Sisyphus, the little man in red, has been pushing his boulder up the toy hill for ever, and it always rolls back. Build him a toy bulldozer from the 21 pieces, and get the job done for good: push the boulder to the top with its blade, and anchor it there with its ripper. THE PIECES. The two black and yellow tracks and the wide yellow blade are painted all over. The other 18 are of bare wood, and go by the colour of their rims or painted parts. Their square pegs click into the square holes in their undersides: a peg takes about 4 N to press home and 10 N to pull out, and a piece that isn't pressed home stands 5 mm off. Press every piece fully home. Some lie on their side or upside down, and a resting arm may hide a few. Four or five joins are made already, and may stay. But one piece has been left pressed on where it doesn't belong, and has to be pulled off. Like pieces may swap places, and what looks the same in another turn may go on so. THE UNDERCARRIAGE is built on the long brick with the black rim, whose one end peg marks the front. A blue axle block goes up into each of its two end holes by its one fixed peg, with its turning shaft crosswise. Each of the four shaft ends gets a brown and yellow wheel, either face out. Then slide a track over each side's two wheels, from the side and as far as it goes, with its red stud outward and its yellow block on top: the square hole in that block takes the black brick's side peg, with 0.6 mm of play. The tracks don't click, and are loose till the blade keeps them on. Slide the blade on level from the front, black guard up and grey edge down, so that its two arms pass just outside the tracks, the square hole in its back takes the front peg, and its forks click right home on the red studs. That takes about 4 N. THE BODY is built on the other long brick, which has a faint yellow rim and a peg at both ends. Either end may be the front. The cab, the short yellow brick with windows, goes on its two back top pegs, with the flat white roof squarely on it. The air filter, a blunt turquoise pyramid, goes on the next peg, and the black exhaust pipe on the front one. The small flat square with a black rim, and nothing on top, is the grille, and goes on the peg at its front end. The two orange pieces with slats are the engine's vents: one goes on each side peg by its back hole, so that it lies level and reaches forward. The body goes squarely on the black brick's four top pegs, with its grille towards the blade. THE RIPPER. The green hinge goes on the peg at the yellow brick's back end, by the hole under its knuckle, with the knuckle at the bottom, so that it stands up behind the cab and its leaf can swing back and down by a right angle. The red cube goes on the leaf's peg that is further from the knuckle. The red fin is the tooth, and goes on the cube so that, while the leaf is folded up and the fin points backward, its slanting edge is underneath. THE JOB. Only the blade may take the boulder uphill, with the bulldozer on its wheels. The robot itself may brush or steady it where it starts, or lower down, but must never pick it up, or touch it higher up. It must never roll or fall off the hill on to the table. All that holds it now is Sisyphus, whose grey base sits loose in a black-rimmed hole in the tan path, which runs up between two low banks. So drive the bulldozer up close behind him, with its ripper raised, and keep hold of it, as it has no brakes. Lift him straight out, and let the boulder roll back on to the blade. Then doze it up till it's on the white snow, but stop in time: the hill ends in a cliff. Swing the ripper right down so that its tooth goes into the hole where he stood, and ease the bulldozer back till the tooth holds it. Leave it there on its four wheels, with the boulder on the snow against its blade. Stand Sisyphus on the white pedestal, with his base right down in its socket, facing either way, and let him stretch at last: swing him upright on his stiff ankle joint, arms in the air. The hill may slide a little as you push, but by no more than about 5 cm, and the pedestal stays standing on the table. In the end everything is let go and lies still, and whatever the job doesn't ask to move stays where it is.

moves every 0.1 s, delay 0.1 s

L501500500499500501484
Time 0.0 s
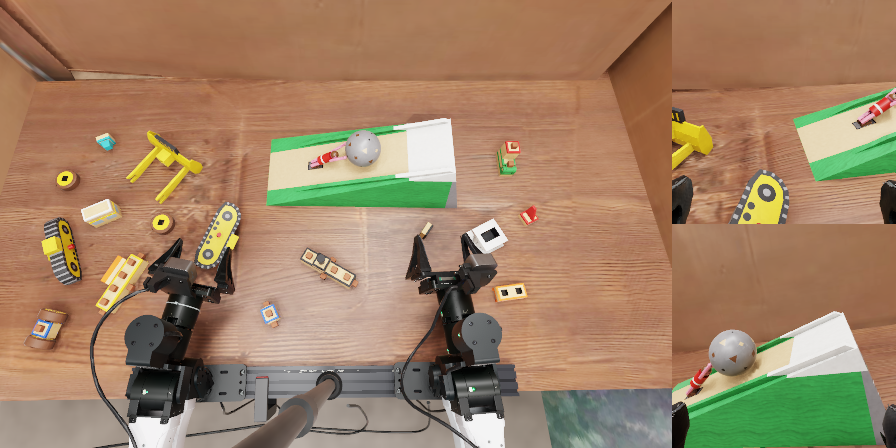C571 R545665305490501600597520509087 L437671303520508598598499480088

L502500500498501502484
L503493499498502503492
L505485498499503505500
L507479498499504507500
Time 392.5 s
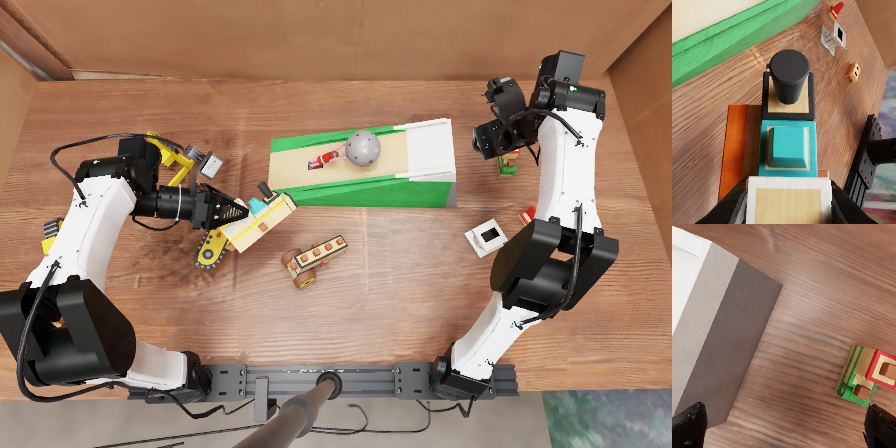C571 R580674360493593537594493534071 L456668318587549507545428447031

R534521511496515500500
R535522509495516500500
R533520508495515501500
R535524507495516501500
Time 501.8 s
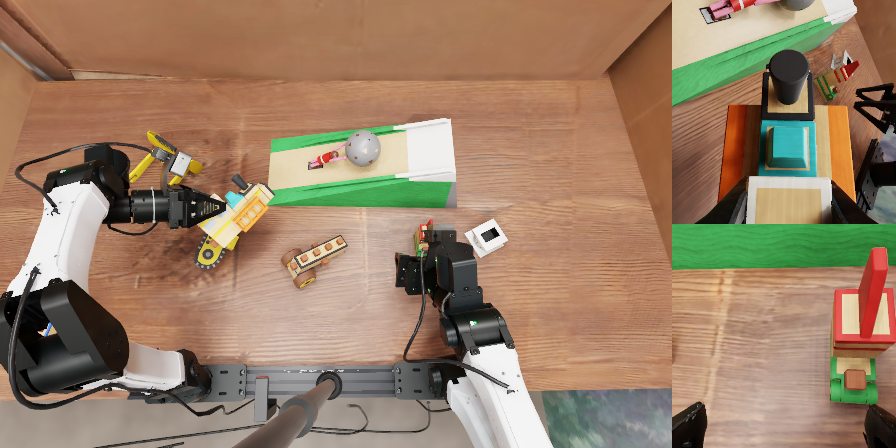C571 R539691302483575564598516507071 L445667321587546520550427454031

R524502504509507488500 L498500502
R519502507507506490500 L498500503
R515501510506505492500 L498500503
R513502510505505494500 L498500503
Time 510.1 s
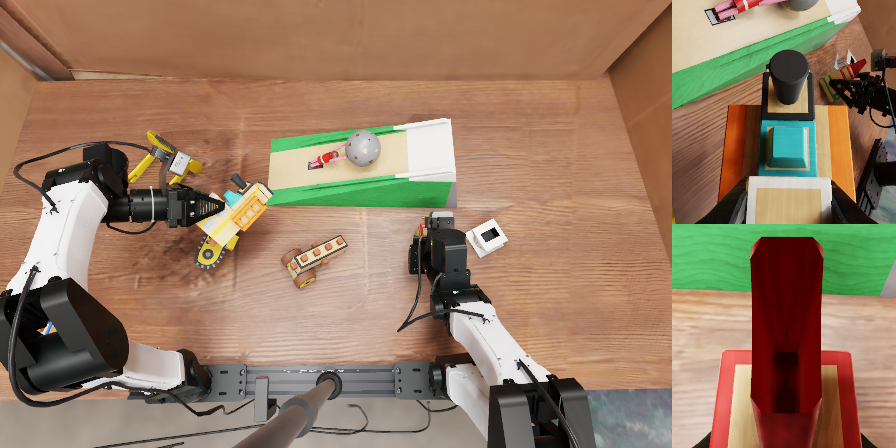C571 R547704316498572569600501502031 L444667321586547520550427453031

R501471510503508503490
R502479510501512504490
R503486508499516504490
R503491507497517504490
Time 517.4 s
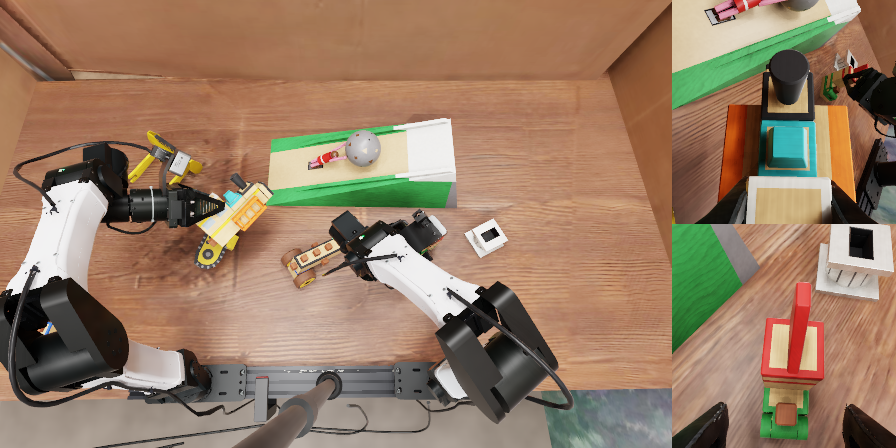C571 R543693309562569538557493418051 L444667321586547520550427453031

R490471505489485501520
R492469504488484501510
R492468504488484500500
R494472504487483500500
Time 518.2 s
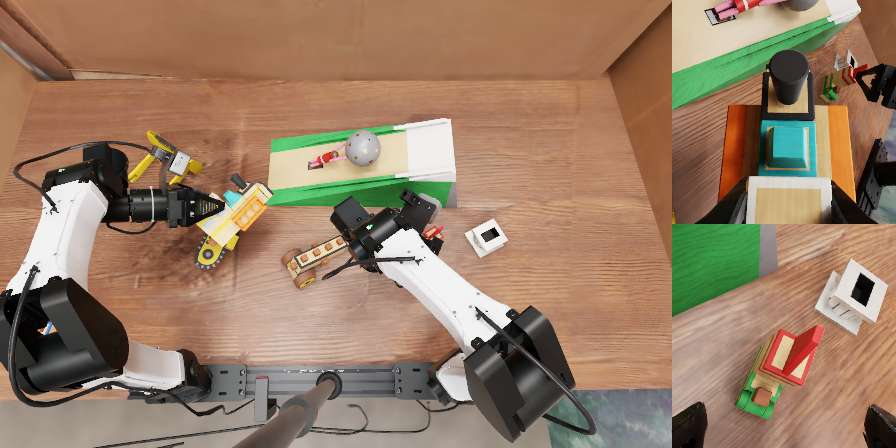C571 R541683309558574535577466446071 L444667321586547520550427453031

R495486503486481500500
R494485504486481500500
R495485503487480500500
R494485504487480501500
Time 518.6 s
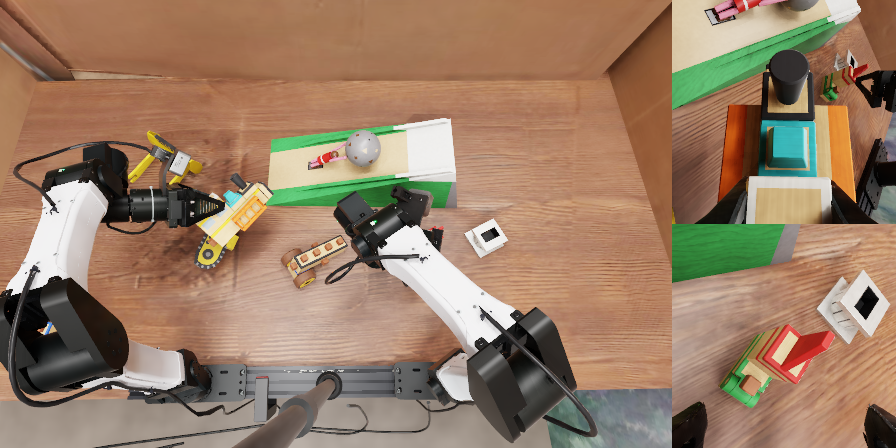C571 R541683308555577532583454467071 L444667321586547520550427453031

R494486503487480501500
R494485504487480501500
R494485503488480501500
R494485503488479502500
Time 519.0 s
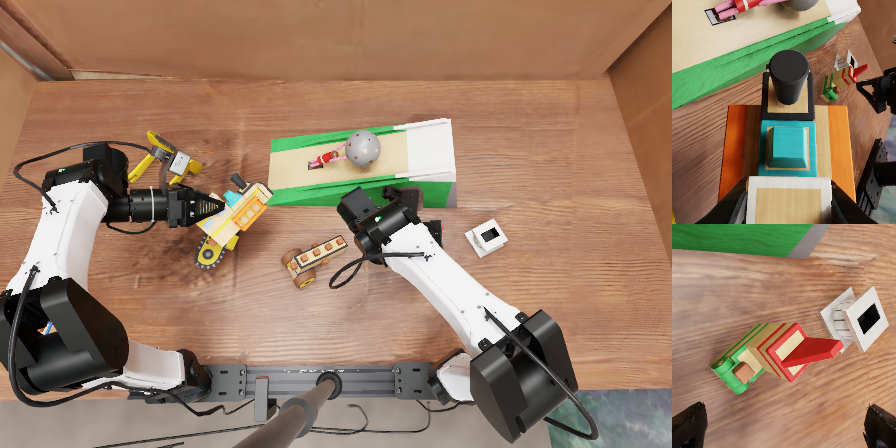C571 R541683308553579530584447491071 L444667321586547520550427453031

R494485503488479502500
R494484503488479502500
R493484504489479502500
R493485504493484503500
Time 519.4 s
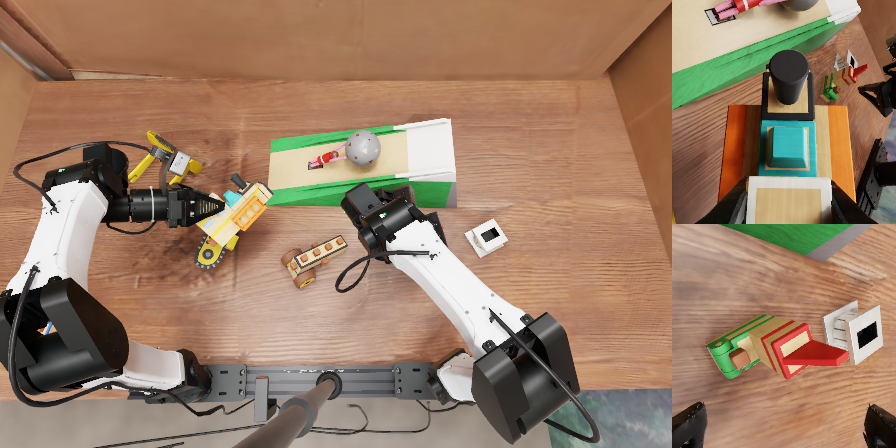C571 R541682308550582528582445515071 L444667321586547520550427453031

R494486504497490504500
R494485504500495505500
R495485504502498506500
R495485504502499507500
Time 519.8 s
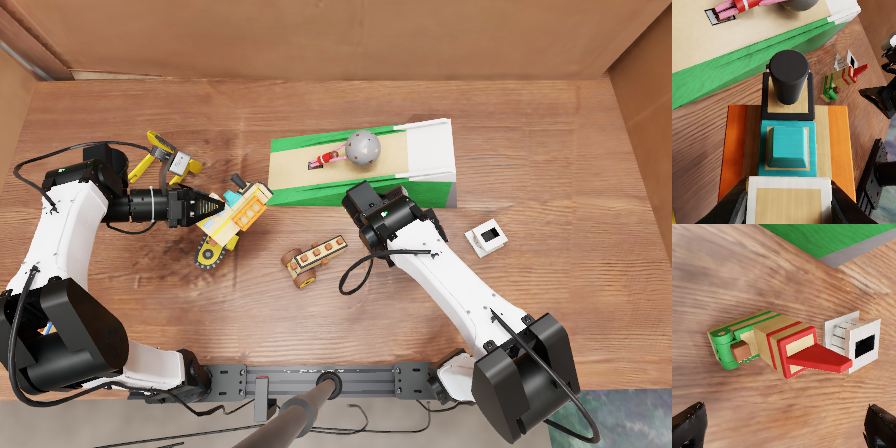C571 R541682308549583527578444528071 L444667321586547520550427453031

R495485504503500507500
R495485504503500506500
R494485504503500506500
R494485504503500506500
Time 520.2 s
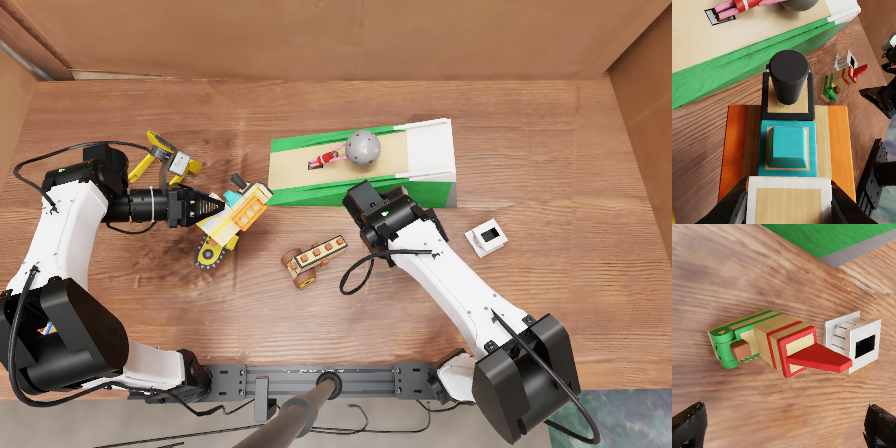C571 R541682308549583527578445528071 L444667321586547520550427453031

R494485505503500506500
R494486505503500506500
R494486505503500506500
R494486504503500506500
R494486504503500506500
R494486504499494505500
R494485504495488504500
R494484504492483504500
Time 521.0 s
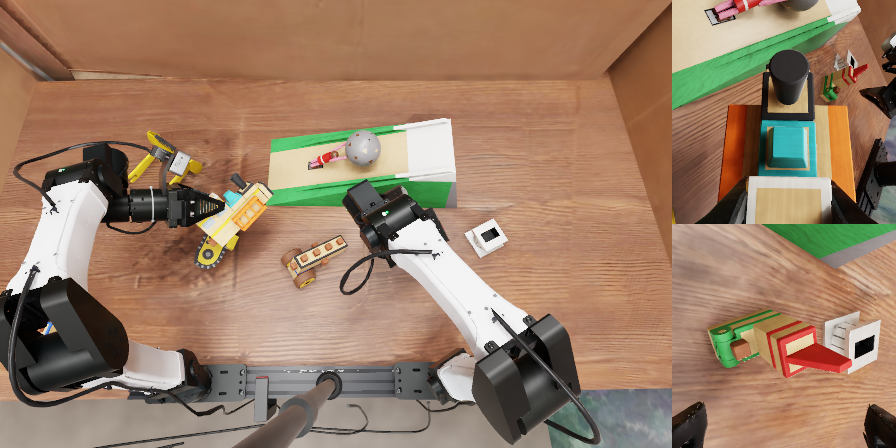C571 R541682308548583527578445531071 L444667321586547520550427453031

R494484504491480503500
R493484503490478503500
R493484503490478503500
R493483503491478504500
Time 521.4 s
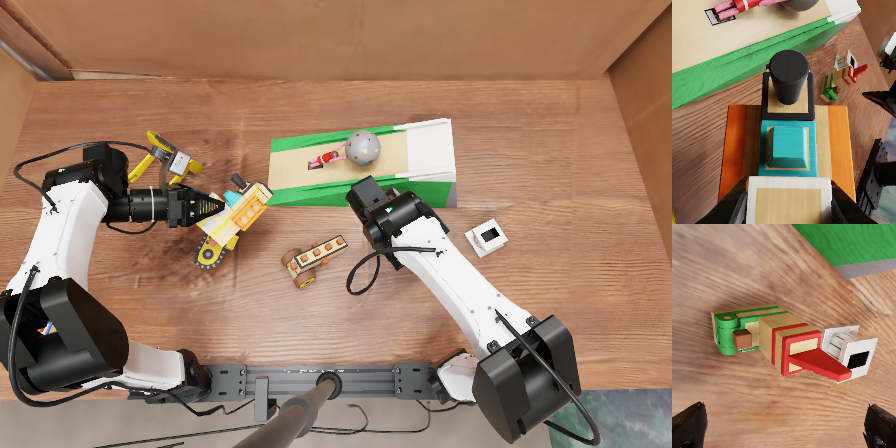C571 R541682308546585525569448551071 L444667321586547520550427453031

R493483503491477504500
R492483503491477504500
R492483503491477504500
R492483503491477504500
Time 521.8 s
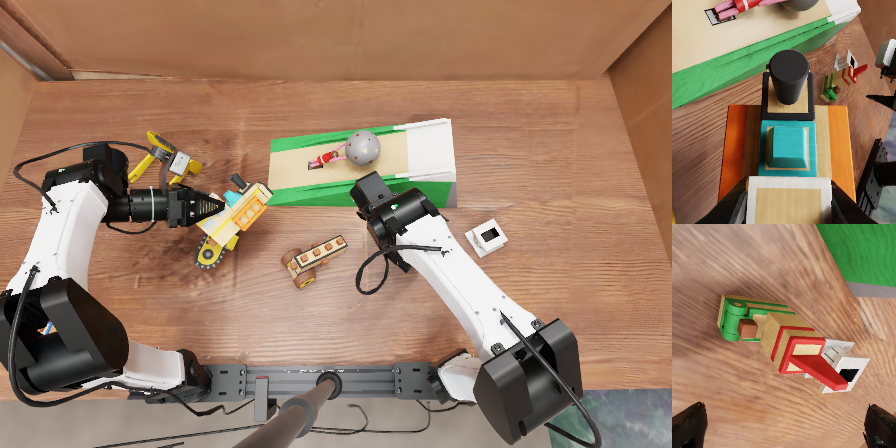C571 R541681308543587523555454570071 L444667321586547520550427453031

R492484502491476504500
R492484503492476504500
R492483502492476504500
R492482503492476505500
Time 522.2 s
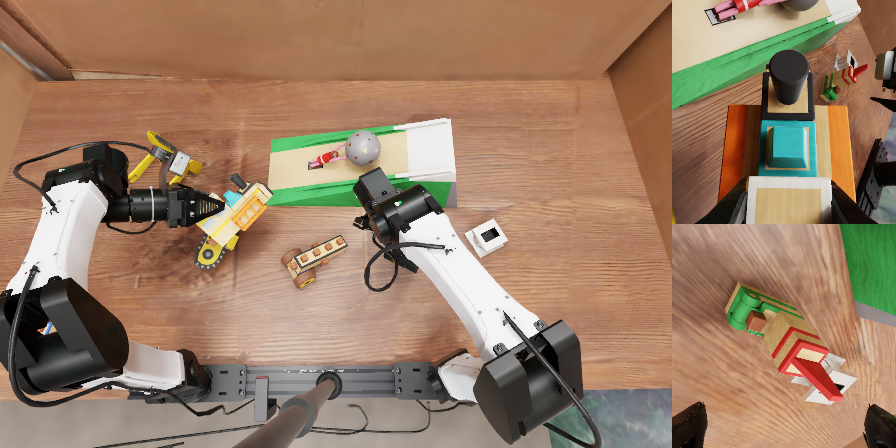C571 R541681308540589522537463585071 L444667321586547520550427453031

R492482503493476505500
R492482503493476505500
R492482502493475505500
R492482502494475505500
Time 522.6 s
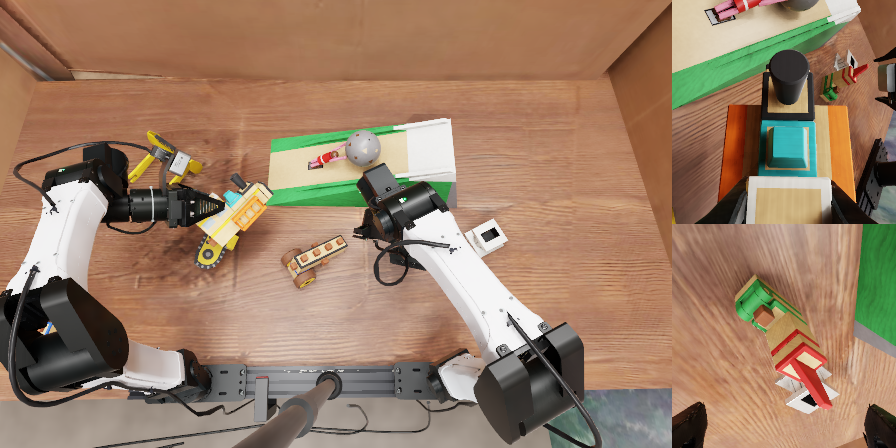C571 R540680308536591520516473595071 L444667321586547520550427453031

R492483502494475506500
R492490501493475505500
R492497501492475505500
R492506499491475504500
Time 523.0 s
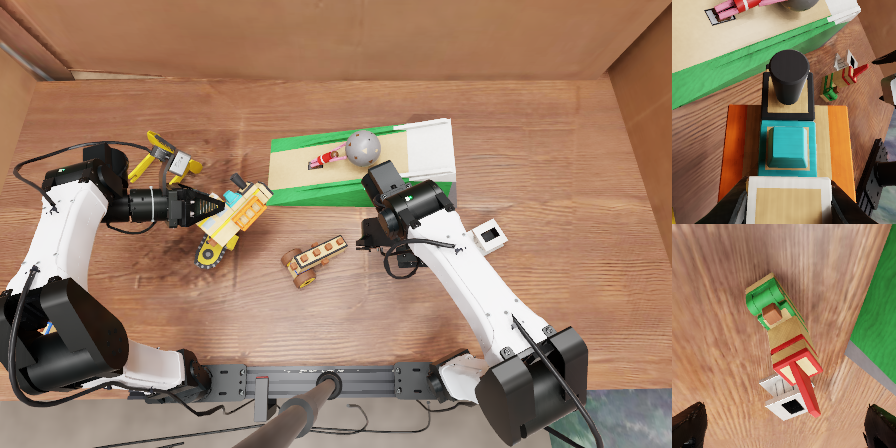C571 R540679308533593519494482598071 L444667321586547520550427453031

R493515497489475504500
R495521494488475503500
R495523494487475503500
R495520494489476504500
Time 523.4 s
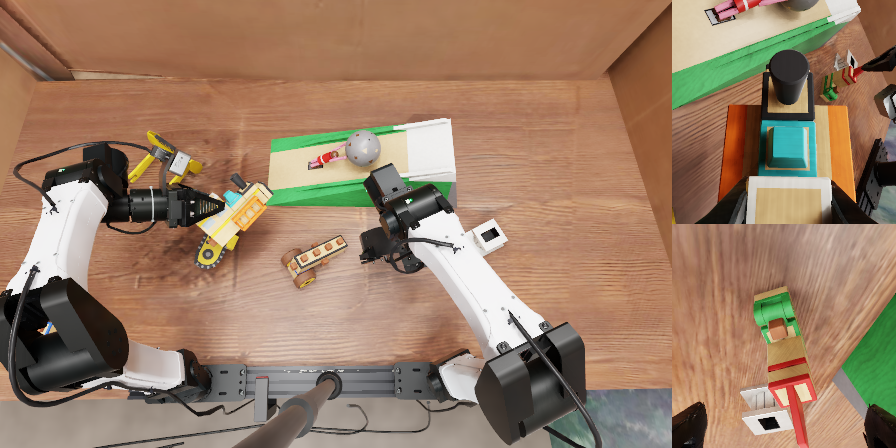C571 R540684308529594518471491595071 L444667321586547520550427453031

R495517495490478504500
R495514497493483505500
R496512499495488505500
R497511498496492505500
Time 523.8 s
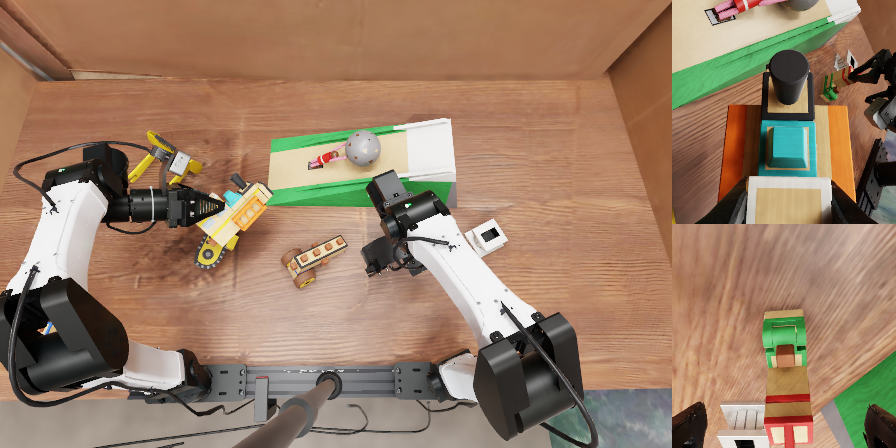C571 R540691307527595516454498589071 L444667321586547520550427453031

R497509498496494504500
R496507499497495505500
R496507499497497505500
R497507499497498505500
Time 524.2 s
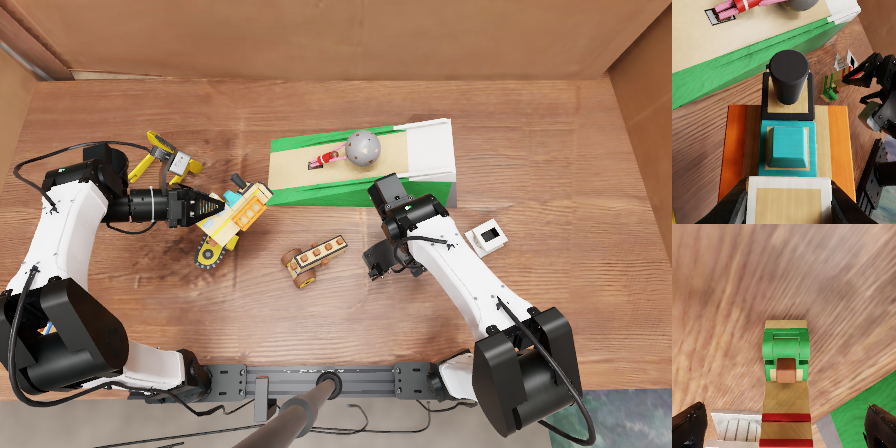C571 R540694307526595515449500586071 L444667321586547520550427453031

R497507499498498505500
R497504499498498505500
R496501499498499505500
R495500499498499505500
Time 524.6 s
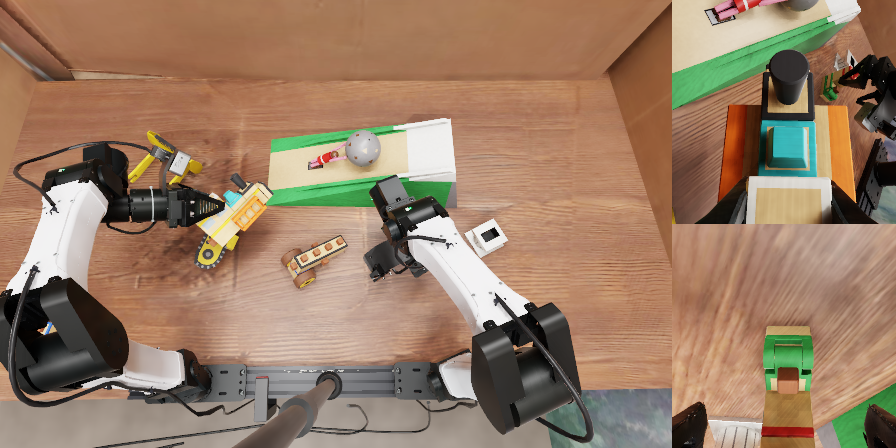C571 R541696307526595515448501585071 L444667321586547520550427453031

R495499499498499505500
R495499500499499505500
R495499500499499505500
R495499500499499505500
R495499499499499505500
R495499499499499505500
R496499500499500504500
R496498500499500504500
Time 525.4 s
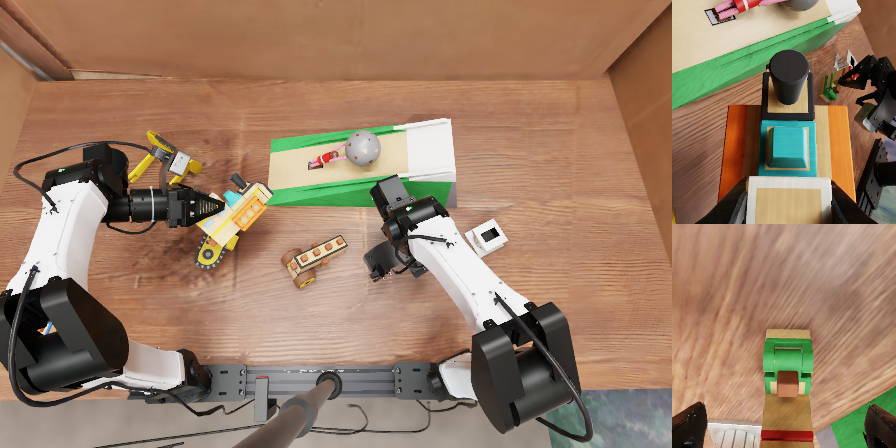C571 R540696307525596514448501585071 L444667321586547520550427453031

R496498500499500503500
R496498500499500503500
R497498500500500503500
R496498501500500503500
R496498500500500503500
R498501501500500503500
R499504501500500503500
R501508501
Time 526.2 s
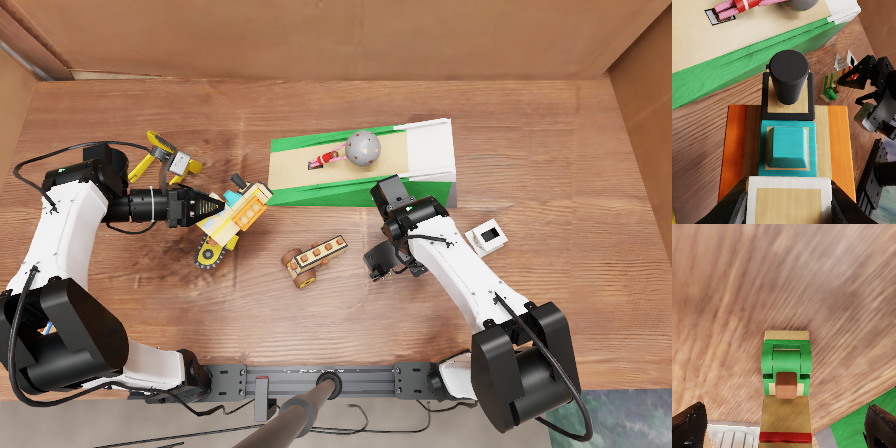C571 R540697307524596515448500585071 L444667321586547520550427453031

R502511501
R504515502
R505517502
R504513500
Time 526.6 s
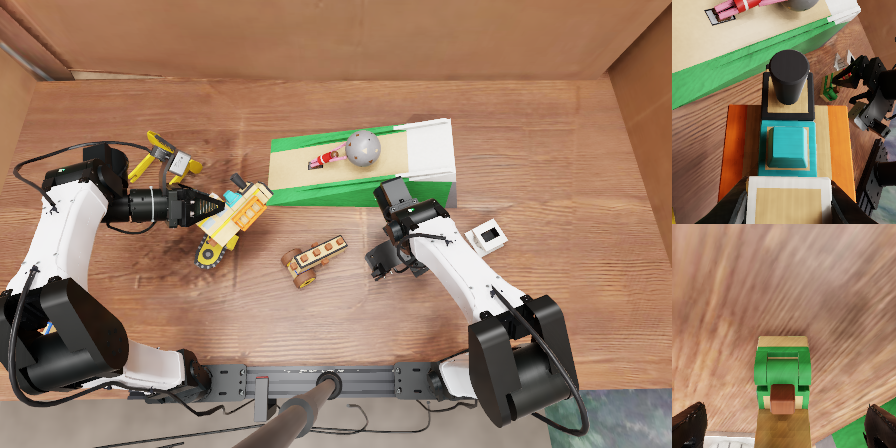C571 R542701309524596516448499586071 L444667321586547520550427453031

R502511499498498502500
R500509500
R500510500
R500507500
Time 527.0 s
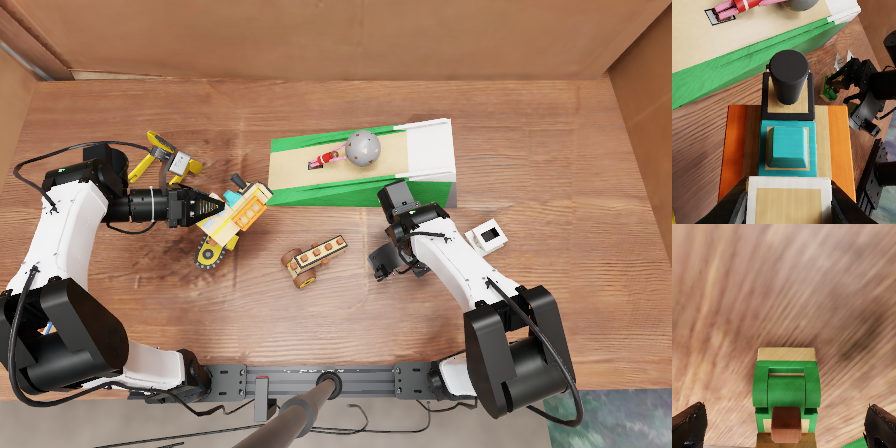C571 R543705309524596515448500585071 L444667321586547520550427453031

R500506500
R499506501
R500508500
R500508500
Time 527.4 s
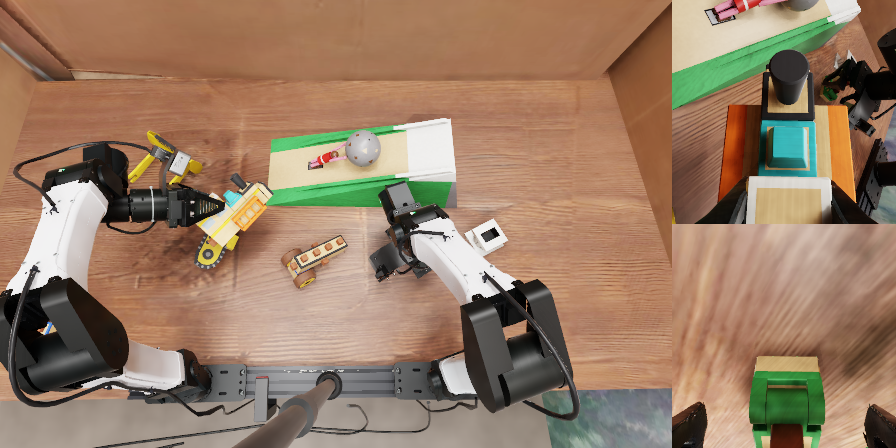C571 R544707309524596515448500585071 L444667321586547520550427453031

R499505499
R498502500
R498501500
R498500500
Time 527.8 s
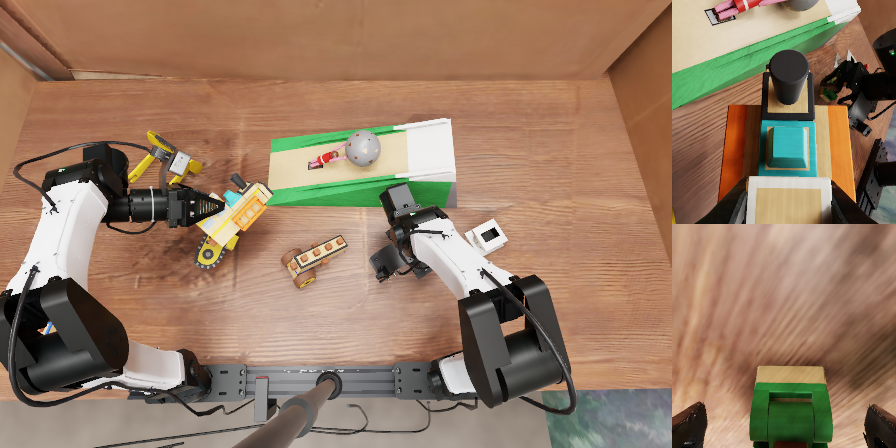C571 R544709309524596515447500585071 L444667321586547520550427453031

R498500500
R497500500
R498500500
R498500500
R497500500
R497500500
R497500500
R497500500
R497500500
R498500500
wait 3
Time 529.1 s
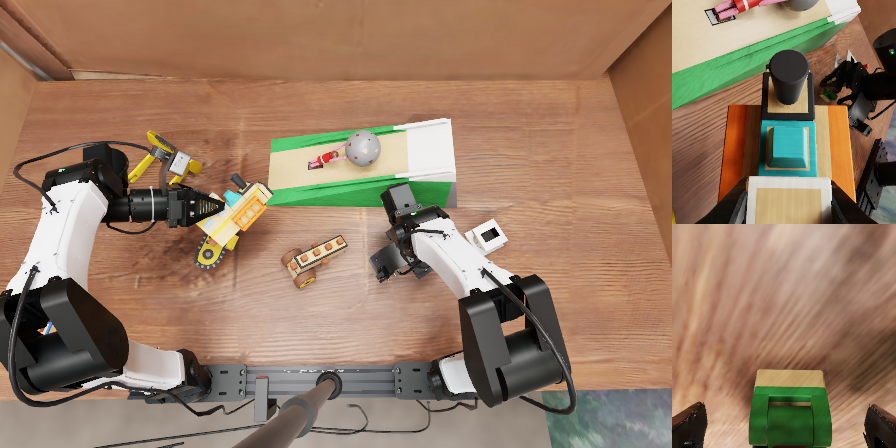C571 R544709309523596514447500585071 L444667321586547520550427453031

hold
R499499501500500500460
R499499501500500500460
R499499501500500500460
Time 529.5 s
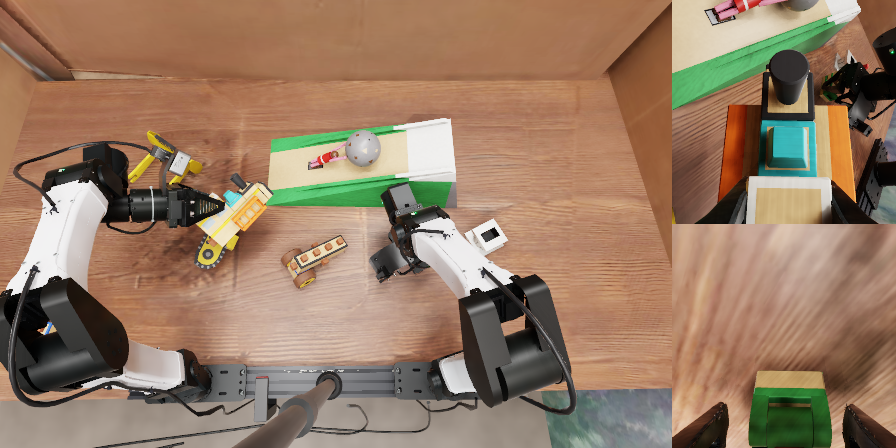C571 R544709309522596514447500585041 L444667321586547520550427453031

R500499501500500500468
R499499501500500500469
R499499501500500500469
R499499501500500500469
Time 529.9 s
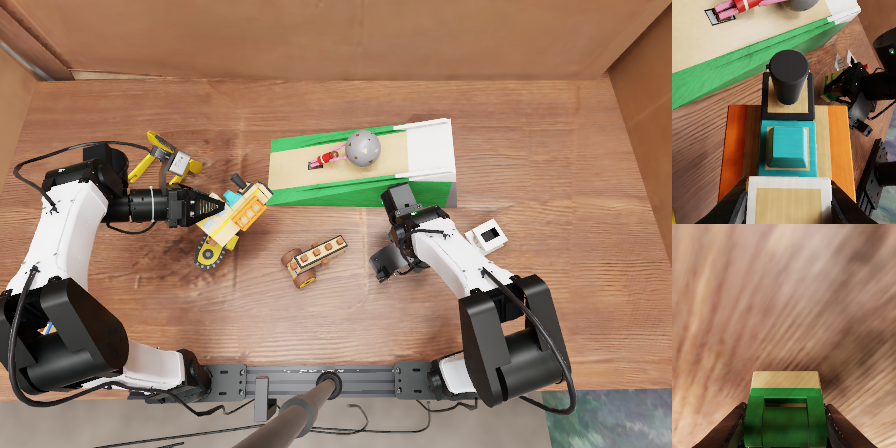C571 R544709309522596514447500585031 L444667321586547520550427453031

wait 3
R499499502
R499499502
R499499502
R499499502
R499499502
R499499502
R499499502
R499499502
R499499502
R499499502
R498491507503501501490 L503495499501500500490
R496483511505501502490 L506490498502499501490
R496477512507501502490 L509495497500500505490
R498474509506501501490 L510499494499500509490
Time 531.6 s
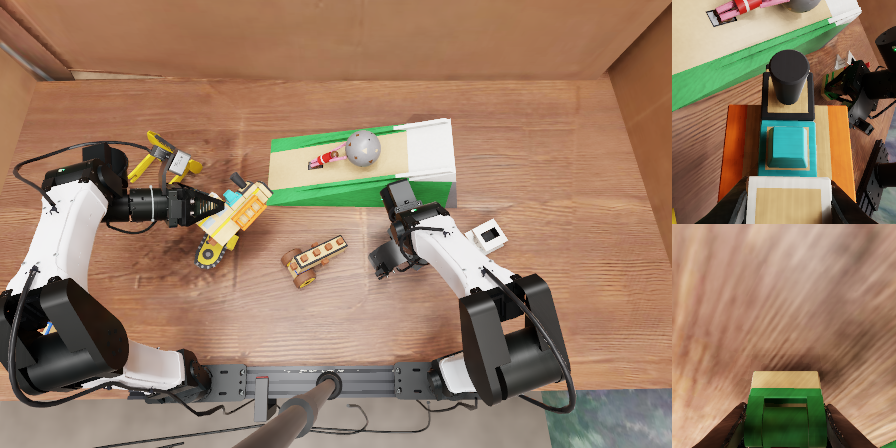C571 R543708311522596515447499585031 L444666322586547521551428453031

R498471506506503503490 L512508492496499513490
R497469506507505504490 L511515491494498516490
R496477503508509507490 L509520492492495519490
R496485500509512510490 L506522494492492522490
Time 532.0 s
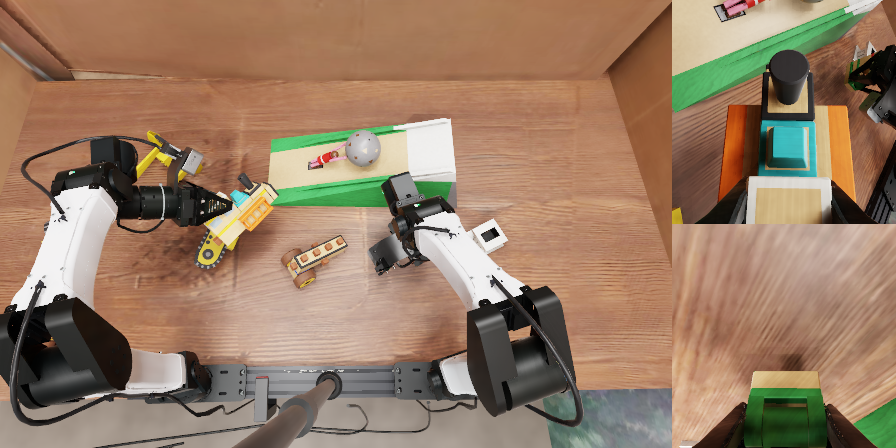C571 R542702312520597517449496586031 L448668322580557521559435452031

R496492497508515512490 L503520497494489522490
R497498492506517512490 L500519499495486522490
R496502489504518513490 L498515502497483521490
R496502490504519514490 L496512505499481520490
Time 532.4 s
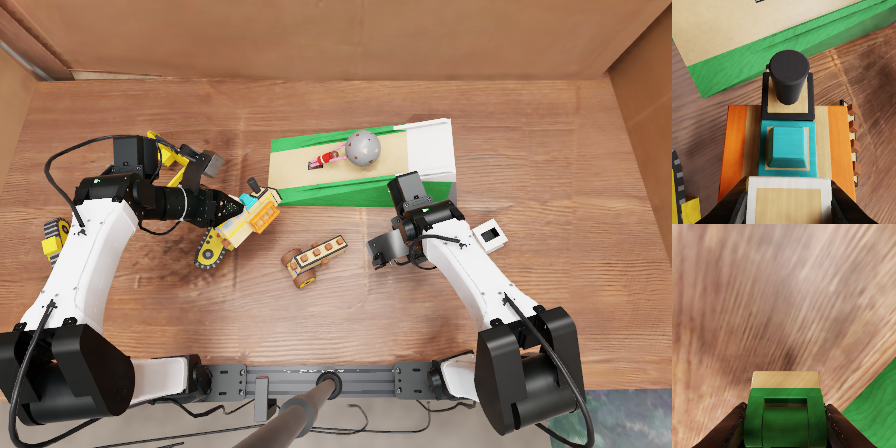C571 R540699312512597522461485591031 L450674323565572525574448458031

R495499493506520515490 L495507507502478518490
R494497494506520516490 L494504508504477517490
R493496494505520517490 L493499509505475514490
R492496494505520517490 L492496510507474512490
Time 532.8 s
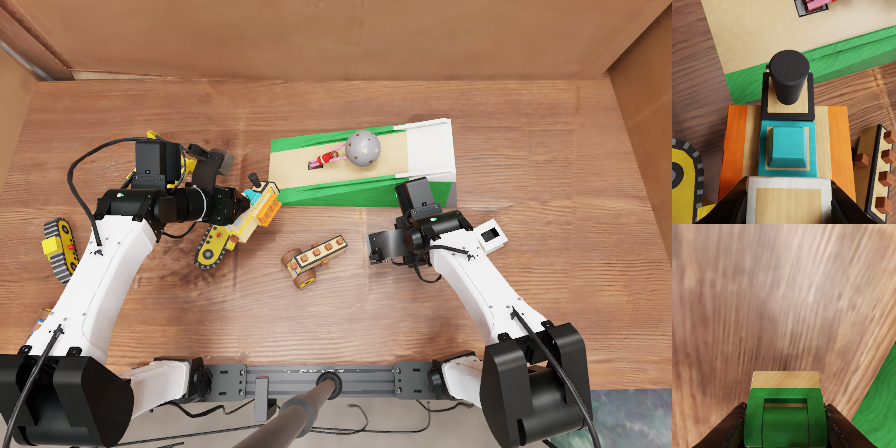C571 R539699312503597526480475595031 L452675326548579538587462469031

R491496494504520518490 L491492511509473509490
R491496493504520518490 L490488510510473507490
R492495494504520519490 L490485510512473505490
R492495494503520519490 L490482509513473503490
